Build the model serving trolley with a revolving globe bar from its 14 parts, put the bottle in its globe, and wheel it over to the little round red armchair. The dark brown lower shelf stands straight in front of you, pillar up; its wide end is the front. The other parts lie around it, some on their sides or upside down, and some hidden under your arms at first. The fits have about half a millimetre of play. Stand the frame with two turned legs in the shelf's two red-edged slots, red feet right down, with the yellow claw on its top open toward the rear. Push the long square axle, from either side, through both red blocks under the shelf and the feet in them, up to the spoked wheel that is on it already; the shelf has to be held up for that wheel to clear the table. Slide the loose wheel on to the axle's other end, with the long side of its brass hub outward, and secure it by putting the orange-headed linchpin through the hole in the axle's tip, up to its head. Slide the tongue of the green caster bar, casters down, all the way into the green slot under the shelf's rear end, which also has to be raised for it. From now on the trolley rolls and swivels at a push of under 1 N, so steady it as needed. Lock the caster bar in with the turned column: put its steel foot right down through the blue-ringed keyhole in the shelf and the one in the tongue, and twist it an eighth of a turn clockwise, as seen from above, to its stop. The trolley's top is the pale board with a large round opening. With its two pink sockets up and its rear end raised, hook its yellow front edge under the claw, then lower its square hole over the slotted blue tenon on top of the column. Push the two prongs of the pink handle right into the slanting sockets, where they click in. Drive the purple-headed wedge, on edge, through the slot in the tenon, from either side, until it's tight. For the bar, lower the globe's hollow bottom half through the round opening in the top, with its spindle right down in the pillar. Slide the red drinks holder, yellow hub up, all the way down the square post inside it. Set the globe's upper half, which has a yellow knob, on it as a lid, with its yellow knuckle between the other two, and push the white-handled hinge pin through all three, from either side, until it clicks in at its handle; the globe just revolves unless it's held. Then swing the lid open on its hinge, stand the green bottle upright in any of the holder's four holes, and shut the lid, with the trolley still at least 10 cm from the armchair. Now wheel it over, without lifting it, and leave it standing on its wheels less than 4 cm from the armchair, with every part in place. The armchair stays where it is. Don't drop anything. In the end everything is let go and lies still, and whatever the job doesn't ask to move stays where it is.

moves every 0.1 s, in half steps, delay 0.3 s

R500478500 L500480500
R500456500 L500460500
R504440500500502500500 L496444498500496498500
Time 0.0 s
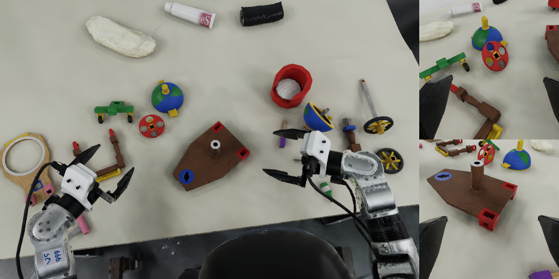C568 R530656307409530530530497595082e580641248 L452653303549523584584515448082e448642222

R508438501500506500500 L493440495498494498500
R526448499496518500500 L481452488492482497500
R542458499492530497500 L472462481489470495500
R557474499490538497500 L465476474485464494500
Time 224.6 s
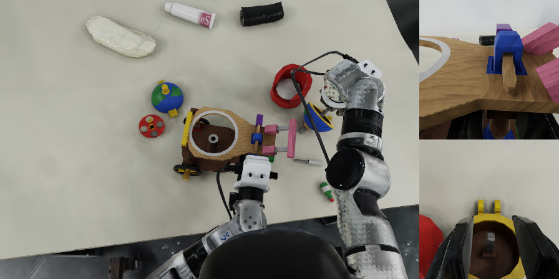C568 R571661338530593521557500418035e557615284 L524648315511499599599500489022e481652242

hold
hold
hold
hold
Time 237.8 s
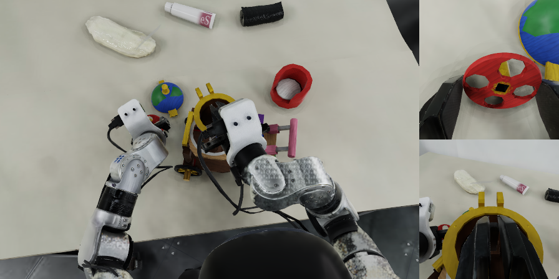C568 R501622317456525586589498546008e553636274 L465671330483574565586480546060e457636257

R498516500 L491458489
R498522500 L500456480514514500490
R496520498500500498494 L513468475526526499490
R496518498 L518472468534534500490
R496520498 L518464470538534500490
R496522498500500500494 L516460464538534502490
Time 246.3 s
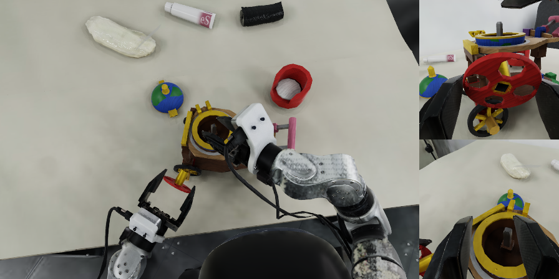C568 R499628309424531557563515576037e567636270 L487644290549482586587510452060e452642209

R499480478485462508500 L507448509534480522490
R499480478485462508500 L505456507536482522490
R499482478485464508500 L503460506536482520490
R497482477483464506500 L502466504536484518490
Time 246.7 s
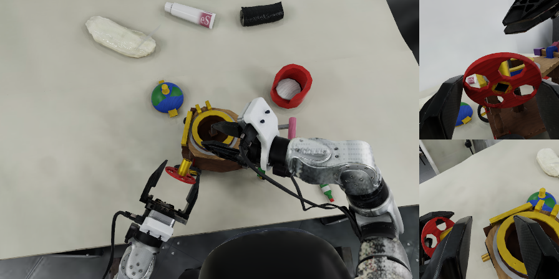C568 R498625303411530533541525588037e570632271 L489634292541471586590529467060e455644210

R495482475483464506500 L500472504536484518490
R493488475481466504500 L500478502534486518490
R495492477483472504500 L500484500531488514490
R496494483486478502500 L500488500527490511490
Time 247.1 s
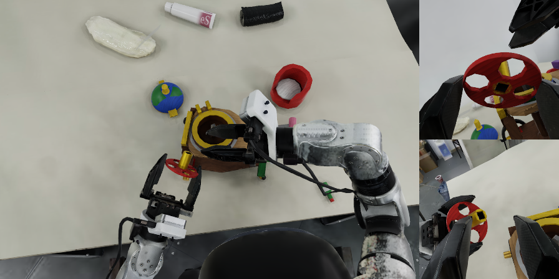C568 R497621298404527508517535592037e570628274 L490628293536457583588545485060e458647213

R497496492492488501500 L500492500515494506490
L500490500521494508490
R500496502 L498484500531492510490
R500496504 L502484500539492511490
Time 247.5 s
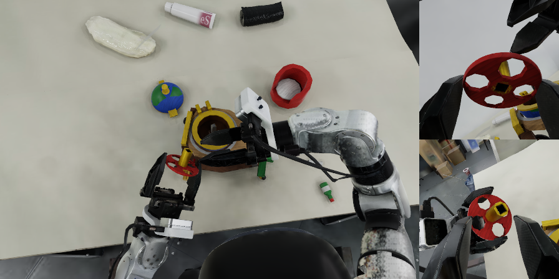C568 R496620293404525489501543590037e569625276 L490625294535446577584554499060e460649216

R500496504 L502486500539492511490
R500496504 L504486500541492509490
L504486498541494509490
L504492498526496505490
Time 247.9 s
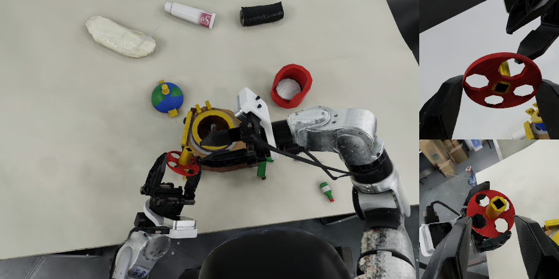C568 R496620293404525488500544590037e569624277 L490623294536435567581558513060e461650221

L500498500512498503490
hold
L498496502
L498494502
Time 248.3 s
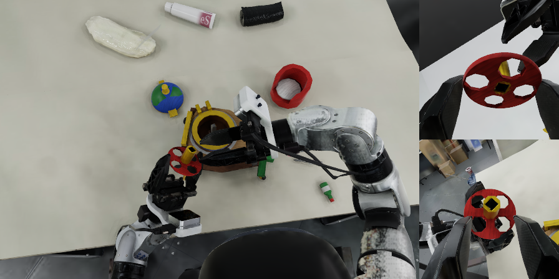C568 R496620294404525488500544590037e569624277 L491621293537425554577558527060e462652227

L498494502
L498496502
L498496502
L498498500
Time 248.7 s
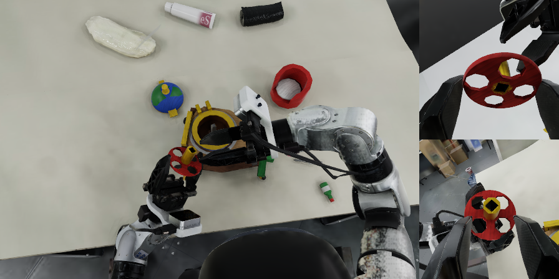C568 R496620294404525488500544590037e569624277 L491621293538424553577558528060e462652227

hold
R490502499
R480502498500498502500
R476504499
R480506502
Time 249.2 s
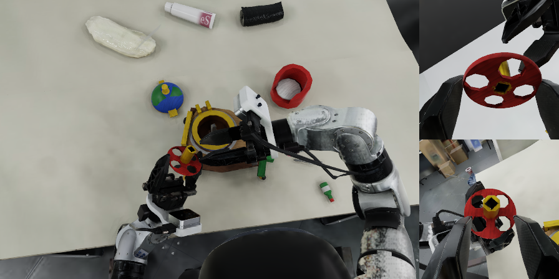C568 R495620293404525488500544590037e568624277 L491621294537424553577557528060e462652228

R486506502
R486506500
R486506500
R484506500
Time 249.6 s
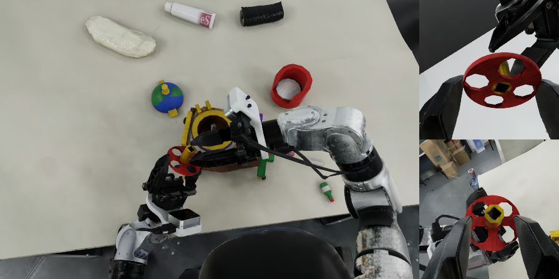C568 R492620293404523486498544590037e566625278 L491621294537424553577557528060e462652228

R488506501
R494504501502500500495
R498504502502500500495
hold
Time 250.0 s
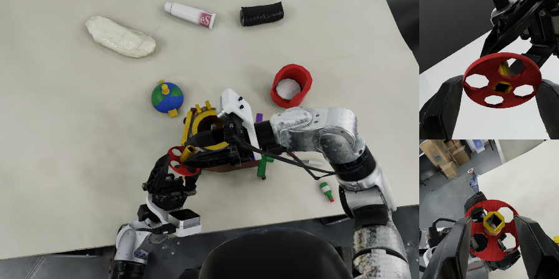C568 R489620293404523486498544590037e564625278 L491621294537424553577557528060e462652228

hold
hold
hold
R500502500500500498493
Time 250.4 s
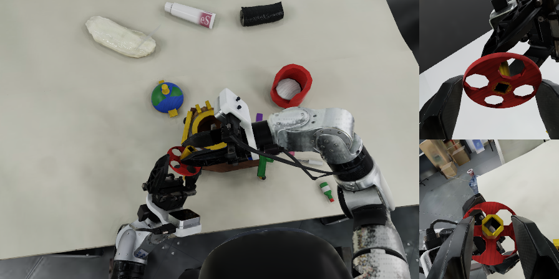C568 R488620293404523487498544590033e563626278 L491621294537424553577557528060e462652228

R500500500500500498493
R500500498
hold
hold
hold
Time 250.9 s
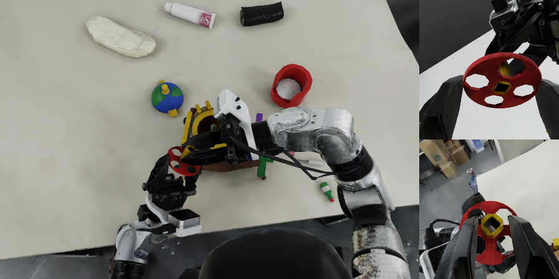C568 R488621293404524487498544590027e563625278 L491621294537424553577557528060e462652228

R500498500500500502474
R500498500500500502474
R500500502500500500486
R500500502500500500486
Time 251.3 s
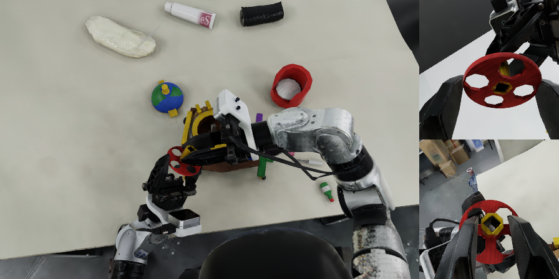C568 R488621293404524486498544590021e563625278 L491621294537424553577557528060e462652228

R500500500500500500486
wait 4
L500500500500500498521
L500500500500500498521
L500500500500500500517
hold
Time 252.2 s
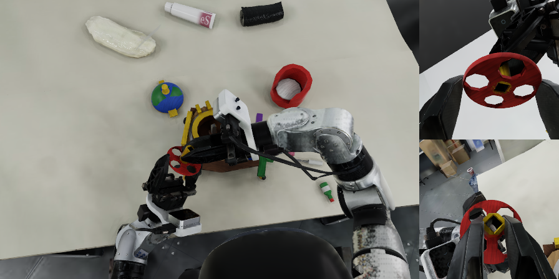C568 R488621293404524486498544590016e563625278 L491621294537424553577557528062e462652228

hold
hold
hold
L493516491496502500500
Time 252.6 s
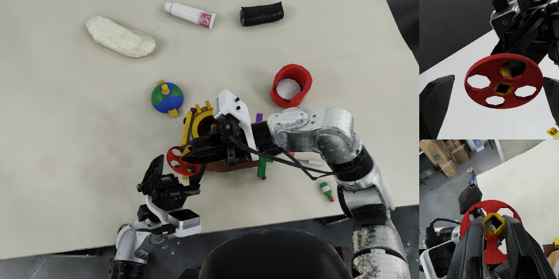C568 R488621293404524486498544590016e563625278 L491621293537423553577557528079e462651227

L484532482492502499500
R509492511505504495490 L481534488478504495500
R518482520511506489490 L484526500466508494500
R522492535516512480490 L481514512459510491485
R523506541517514474490 L482510516457512491485
R524522549518516470490 L480510520457514491475
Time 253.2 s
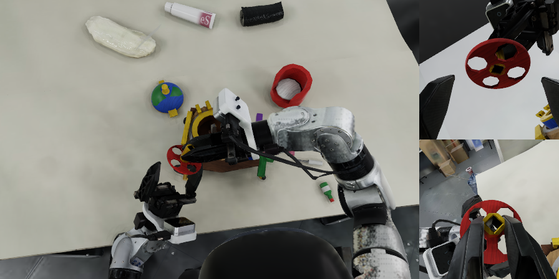C568 R489620294404526488500542591016e563624279 L489626292537429559578559522079e460651224

R526532553518518466490 L479510524457516491482
R528532556518518466490 L479508528457518491484
R528530554518516468490 L479506528459518491492
R522522539511512477490 L484504518473512493500
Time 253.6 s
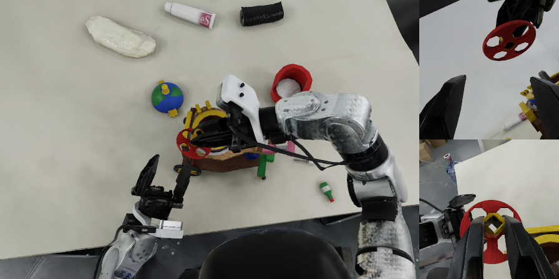C568 R492619299408538497510532594016e564618281 L486628294539443572580559503058e456648219

R521522531510512479490 L486502516477510493500
R519520528510512479490 L486500516477512493500
R521518531513512477490e506474501 L486498518476514495500
R517518524510510481490e506478501 L488498515479512493500
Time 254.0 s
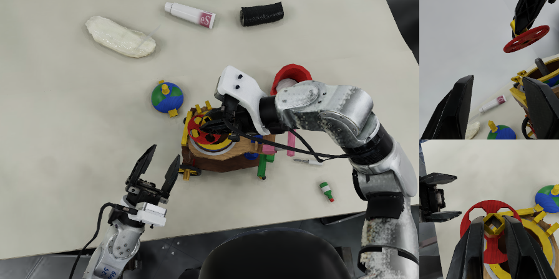C568 R496623308416554509522518596016e565612282 L482630298546459579582554481044e449642220

R512520516508508487490 L489498511483510494500
R505520507505506491490 L491498507485508494500
R505516507507506491490 L491496507487508494500
R505518505505504491490 L491496507486508496500
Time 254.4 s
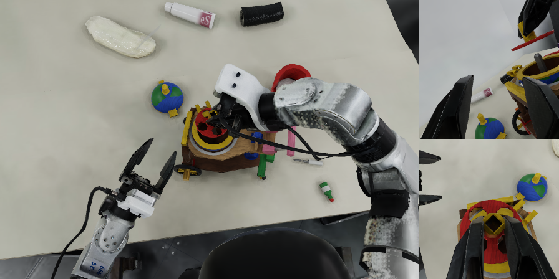C568 R499626312424563518529508595016e565608282 L480630301551469580581548467044e444638222

R504514502503502494490 L491494507479514492500
R504508502 L491494507471518487500
R502504502e506492499 L491494507479512488500
R502502502e504490498 L493494505493504493500
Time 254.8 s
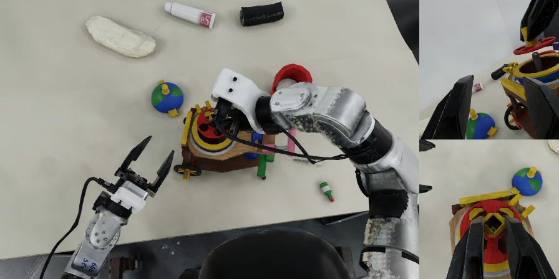C568 R499629313428566522532503595016e565609282 L480631302555475580581541458044e442635222

L496496504
R502500504 L494496503
R504500504 L494496503
R504500504 L494494503
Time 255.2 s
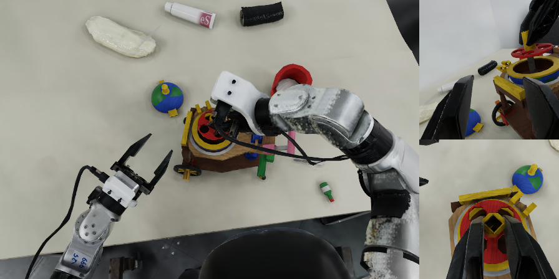C568 R500630313429567522532503595016e565608282 L479630302560482578579529446044e440632224

L494494501
L496496502
L498498502
L498500502
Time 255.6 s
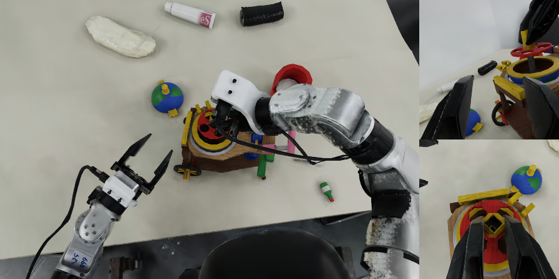C568 R500630313429566523532502595016e565608282 L479630302560481578579529446044e440632224

hold
hold
hold
hold
